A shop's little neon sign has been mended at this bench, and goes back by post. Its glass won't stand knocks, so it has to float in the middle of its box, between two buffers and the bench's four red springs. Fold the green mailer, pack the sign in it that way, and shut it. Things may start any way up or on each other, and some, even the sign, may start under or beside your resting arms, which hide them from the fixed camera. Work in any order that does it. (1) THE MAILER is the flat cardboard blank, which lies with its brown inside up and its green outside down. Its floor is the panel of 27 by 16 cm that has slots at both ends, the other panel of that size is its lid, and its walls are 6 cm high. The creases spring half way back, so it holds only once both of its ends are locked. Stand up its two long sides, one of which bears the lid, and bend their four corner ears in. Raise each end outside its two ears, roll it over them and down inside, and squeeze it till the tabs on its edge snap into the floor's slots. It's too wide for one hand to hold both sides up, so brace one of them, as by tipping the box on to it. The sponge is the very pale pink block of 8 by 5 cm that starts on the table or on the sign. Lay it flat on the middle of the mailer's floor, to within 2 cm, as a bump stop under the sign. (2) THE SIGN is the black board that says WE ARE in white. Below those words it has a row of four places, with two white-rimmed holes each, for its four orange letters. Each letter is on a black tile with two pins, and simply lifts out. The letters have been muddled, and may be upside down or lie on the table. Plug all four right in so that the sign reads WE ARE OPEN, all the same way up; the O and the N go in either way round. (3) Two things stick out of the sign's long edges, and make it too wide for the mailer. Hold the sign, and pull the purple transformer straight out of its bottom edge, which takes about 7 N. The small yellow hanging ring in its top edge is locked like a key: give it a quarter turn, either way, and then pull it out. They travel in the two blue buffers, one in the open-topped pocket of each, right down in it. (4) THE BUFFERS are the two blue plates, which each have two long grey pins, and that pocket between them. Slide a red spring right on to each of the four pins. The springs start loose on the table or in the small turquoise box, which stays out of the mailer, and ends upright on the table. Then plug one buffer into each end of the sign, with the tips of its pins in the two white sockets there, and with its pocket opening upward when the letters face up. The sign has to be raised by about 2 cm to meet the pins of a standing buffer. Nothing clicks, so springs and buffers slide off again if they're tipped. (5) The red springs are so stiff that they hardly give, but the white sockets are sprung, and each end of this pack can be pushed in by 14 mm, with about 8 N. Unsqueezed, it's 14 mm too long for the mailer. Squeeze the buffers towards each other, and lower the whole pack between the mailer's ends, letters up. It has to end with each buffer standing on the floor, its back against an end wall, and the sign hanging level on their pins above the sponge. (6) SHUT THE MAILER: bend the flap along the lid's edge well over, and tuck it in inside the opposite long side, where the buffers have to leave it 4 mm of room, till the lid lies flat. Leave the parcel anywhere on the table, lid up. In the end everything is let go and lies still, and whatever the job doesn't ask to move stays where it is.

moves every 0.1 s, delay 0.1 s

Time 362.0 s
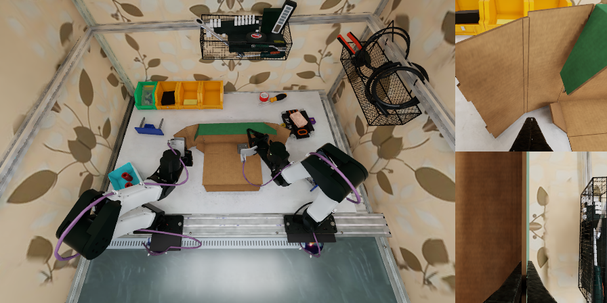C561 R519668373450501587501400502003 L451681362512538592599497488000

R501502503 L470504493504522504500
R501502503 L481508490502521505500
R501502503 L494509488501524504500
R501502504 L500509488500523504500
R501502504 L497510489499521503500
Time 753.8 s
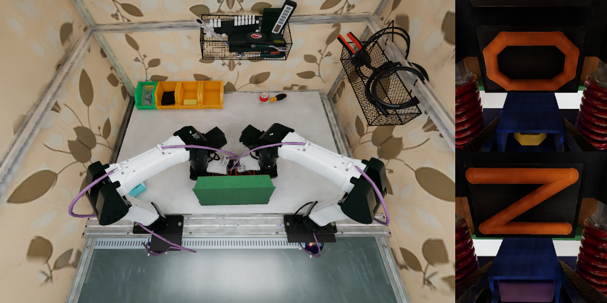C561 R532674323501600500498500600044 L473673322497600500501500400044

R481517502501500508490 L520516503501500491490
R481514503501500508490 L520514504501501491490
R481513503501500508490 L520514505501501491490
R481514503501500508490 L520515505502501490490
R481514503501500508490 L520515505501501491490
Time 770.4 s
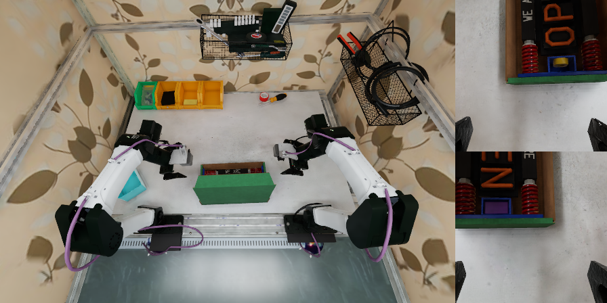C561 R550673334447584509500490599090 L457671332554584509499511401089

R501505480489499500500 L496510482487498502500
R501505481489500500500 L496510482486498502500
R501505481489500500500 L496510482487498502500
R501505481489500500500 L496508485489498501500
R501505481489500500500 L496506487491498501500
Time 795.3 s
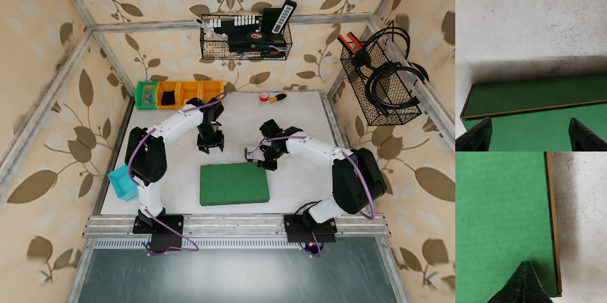C561 R531693340467594500507502600000 L485682353518597484598483505059

R510456505503498509540 L502500513507500500500
R517460504504497514540 L502500513507500500500
R525470501503496521540 L502500513507500500500
R527479499502493525522 L502500513507500500500
R523486495501491527518 L502500513507500500500
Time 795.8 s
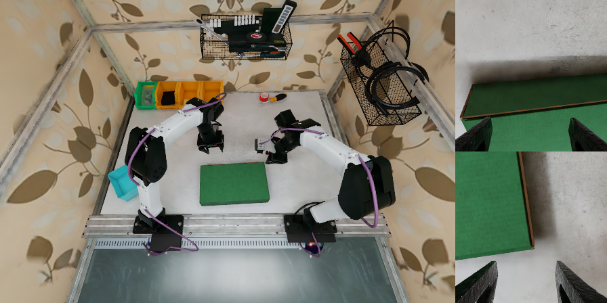C561 R541683345459591505511499599047 L485682353518597485598483505059

R516490491501489526508 L501500511506500500500
R508488491502489525500 L501500508505500500500
R498489491502490520500 L500499505
R496491491500491518500 L500499502
R495492492500492516500
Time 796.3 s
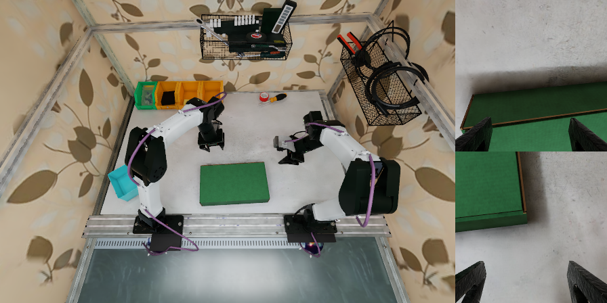C561 R552682345441581506507498600060 L485683356518598489598483504059

R498492493499494515500
R500491495499496514500
R498490495500496514500
R496489495500496513500
R496488496500496513500
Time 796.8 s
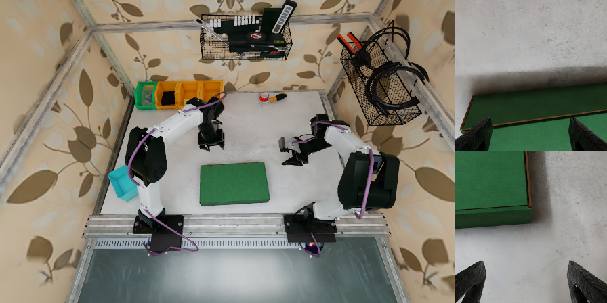C561 R555683345434575503504499600060 L485683357518598490598482504059

R496488497500497513500
R495487498500498511500
R493486499501498510500
R491485500501498508500 L499501499
R491486500500499508500 L499502499
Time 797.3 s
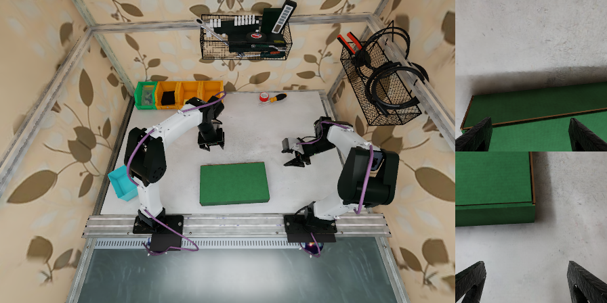C561 R556684344430571501501499600060 L485682357518598491598482504059

R491486500500499507500 L500502498
R492486501500500507500 L499502499
R492486501500500507500 L499502499
R492486501500500507500 L499502499
R492486501500500507500 L499502499
R492486501500500507500 L499502499
R492487502500500506500 L499502499
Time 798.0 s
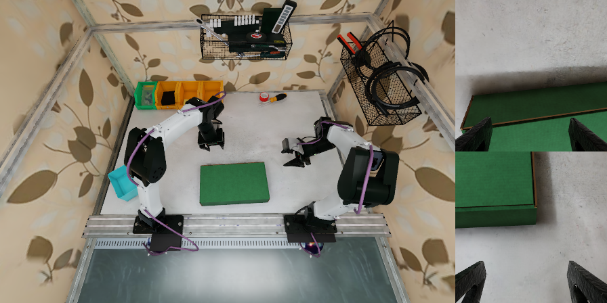C561 R556683343429570501501500600060 L485682357518598491598482504059

R494490502501500505500 L499502499
R496494501501500503500 L500502499
R497497500 L500502499
R498498500 L499502499
R498498500 L499502499
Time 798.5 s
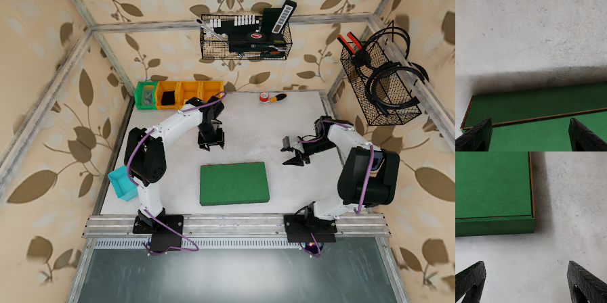C561 R555681344426567501501499600060 L485682357518598491598482504059

R498498500 L500502499
R498499500
R498499500
R499499499
R499499499
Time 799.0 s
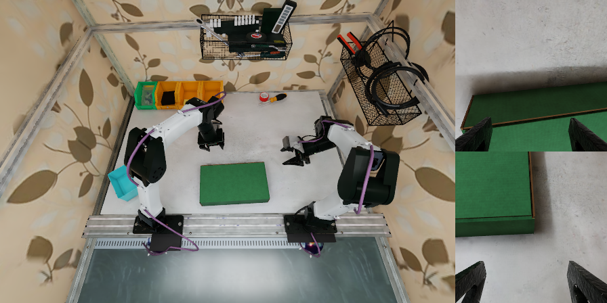C561 R555680344426567501501499600060 L485682357518598490598482504059

R498499499
R498499499
R498499499
R498499499
R498499500
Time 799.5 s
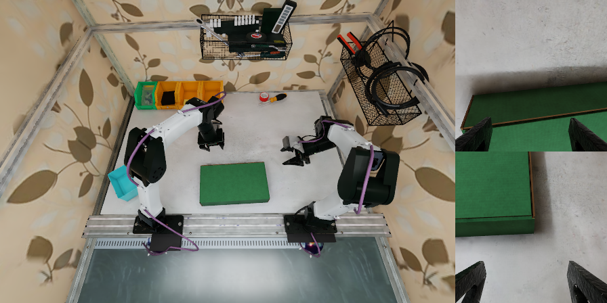C561 R554680344426567501501499600060 L485682357518598490598482504059

R499499500
R499499499
hold
hold
hold
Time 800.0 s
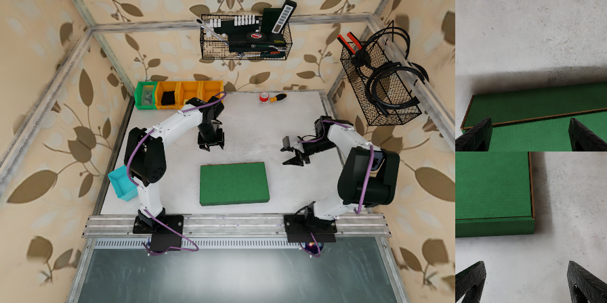C561 R554680344426567502501499600060 L485682357518598490598482504059

done
